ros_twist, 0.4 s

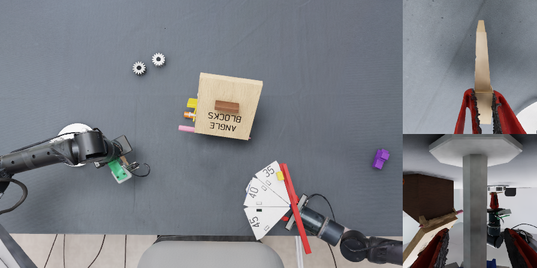R 193 -192 87, 49 80 -34, -85 52 0, 47. L 338 260 58, 0 0 -100, -46 89 0, 15. Camera 279 0 995, 11 1 -99, -2 -100 -1

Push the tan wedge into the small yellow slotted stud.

right_twist: {linear: {x: -0.010, y: -0.017, z: 0.007}, angular: {x: 0.00, y: 0.00, z: 0.00}}
right_gripper: {position: 0.048}
left_twist: {linear: {x: 0.000, y: 0.000, z: 0.000}, angular: {x: 0.00, y: 0.00, z: 0.00}}
left_gripper: {position: 0.000}
